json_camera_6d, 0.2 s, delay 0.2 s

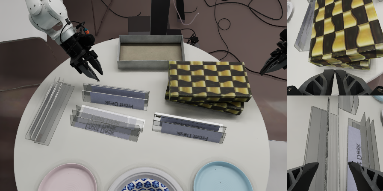R -161 -71 848, 55 73 40, -15 56 -82, 38. L 415 -82 814, -64 63 45, 2 -57 82, 0. Camera 803, 0 -50 -87
{"right": {"position": [-0.161, -0.071, 0.848], "rotation": [0.822, -0.390, -0.415, -0.147, 0.559, -0.816], "gripper": 0.038}, "left": {"position": [0.415, -0.082, 0.814], "rotation": [-0.769, -0.531, -0.356, 0.015, -0.572, 0.820], "gripper": 0.000}}

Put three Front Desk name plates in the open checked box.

{"right": {"position": [-0.126, -0.028, 0.874], "rotation": [0.819, -0.393, -0.417, -0.144, 0.563, -0.814], "gripper": 0.043}, "left": {"position": [0.415, -0.082, 0.814], "rotation": [-0.768, -0.533, -0.355, 0.016, -0.571, 0.821], "gripper": 0.000}}
